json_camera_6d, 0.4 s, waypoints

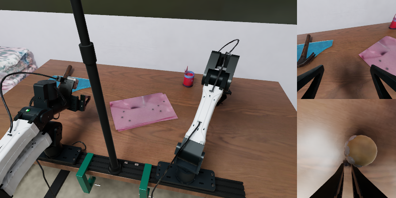R 355 22 988, -2 79 62, 100 -5 8, 15. L -307 -16 821, 27 -30 92, 95 26 -20, 91. Camera 655, 0 -78 -63
{"right": {"position": [0.355, 0.022, 0.988], "rotation": [-0.093, -0.614, 0.784, 0.996, -0.045, 0.083], "gripper": 0.015}, "left": {"position": [-0.307, -0.016, 0.821], "rotation": [0.177, -0.920, -0.350, 0.945, 0.257, -0.199], "gripper": 0.091}}

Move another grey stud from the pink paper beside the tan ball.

{"right": {"position": [0.356, 0.005, 0.981], "rotation": [-0.093, -0.613, 0.784, 0.995, -0.042, 0.085], "gripper": 0.015}, "left": {"position": [-0.307, -0.016, 0.821], "rotation": [0.176, -0.920, -0.351, 0.946, 0.257, -0.199], "gripper": 0.091}}
